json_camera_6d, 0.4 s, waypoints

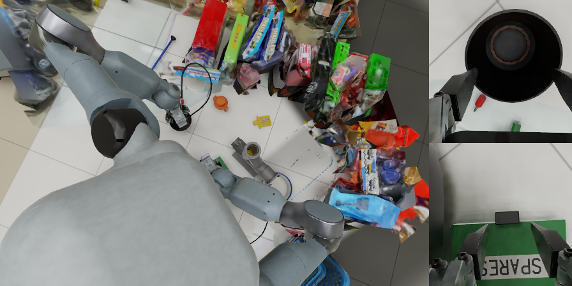R -30 107 1111, -19 -13 97, 83 -55 9, 45. L -175 -123 1109, 0 17 99, -86 50 -9, 74. Camera 1191, 0 -16 -99
{"right": {"position": [-0.030, 0.107, 1.111], "rotation": [-0.527, -0.824, -0.210, 0.829, -0.553, 0.086], "gripper": 0.045}, "left": {"position": [-0.175, -0.123, 1.109], "rotation": [0.511, 0.848, -0.144, -0.860, 0.504, -0.086], "gripper": 0.074}}

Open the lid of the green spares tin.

{"right": {"position": [-0.037, 0.105, 1.153], "rotation": [-0.531, -0.822, -0.207, 0.827, -0.556, 0.087], "gripper": 0.046}, "left": {"position": [-0.175, -0.123, 1.109], "rotation": [0.510, 0.848, -0.143, -0.860, 0.503, -0.084], "gripper": 0.074}}
